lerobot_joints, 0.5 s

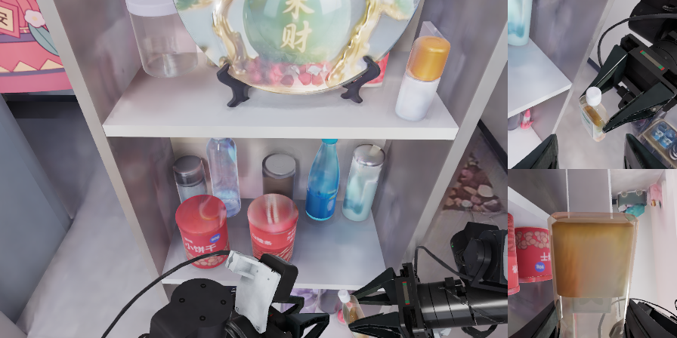R joints -10 110 56 -44 -62 84, 306 -123 118, 9 88 -47, -99 13 4, 41. L joints -36 84 21 43 17 -17, 275 -43 173, 55 -76 -33, -67 -64 37, 42. Camera 53 2 625, 74 6 -67, 6 -100 -3
{"right_j1.pos": -10.0, "right_j2.pos": 109.6, "right_j3.pos": 56.2, "right_j4.pos": -43.6, "right_j5.pos": -62.0, "right_j6.pos": 84.4, "right_grip.pos": 42, "left_j1.pos": -36.5, "left_j2.pos": 83.7, "left_j3.pos": 20.8, "left_j4.pos": 42.9, "left_j5.pos": 16.7, "left_j6.pos": -17.3, "left_grip.pos": 43}

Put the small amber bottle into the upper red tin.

{"right_j1.pos": -10.9, "right_j2.pos": 109.4, "right_j3.pos": 53.1, "right_j4.pos": -40.5, "right_j5.pos": -69.6, "right_j6.pos": 100.9, "right_grip.pos": 32, "left_j1.pos": -36.5, "left_j2.pos": 83.7, "left_j3.pos": 20.8, "left_j4.pos": 42.9, "left_j5.pos": 16.7, "left_j6.pos": -17.3, "left_grip.pos": 43}
